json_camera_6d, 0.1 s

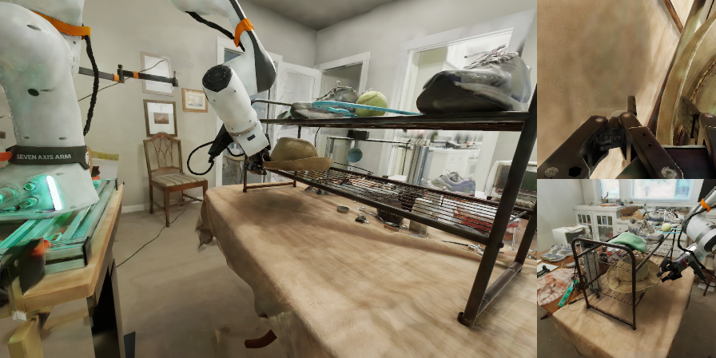R -10 -42 738, 29 50 81, 32 -85 41, 44. Camera 275, 5 -98 -21
{"arm": {"position": [-0.010, -0.042, 0.738], "rotation": [-0.902, -0.142, 0.408, 0.321, -0.852, 0.413], "gripper": 0.044}}

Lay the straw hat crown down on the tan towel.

{"arm": {"position": [0.000, -0.033, 0.750], "rotation": [-0.902, -0.138, 0.409, 0.321, -0.849, 0.420], "gripper": 0.005}}
